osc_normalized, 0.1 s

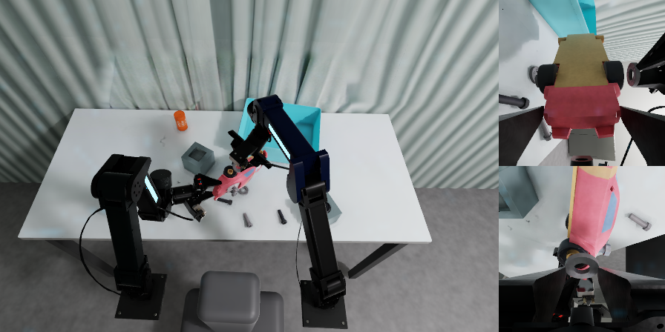R 373 3 208, -28 46 -84, -60 -77 -22, 37. L 326 81 131, 36 -90 -23, -5 -27 96, 91. Camera -142 -32 1003, 54 0 -84, 4 -100 2

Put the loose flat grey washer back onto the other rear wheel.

[-0.002, 0.021, -0.015, 0.007, 0.001, 0.009, 1.00, -0.002, -0.001, -0.010, 0.000, 0.000, 0.000, -0.09]
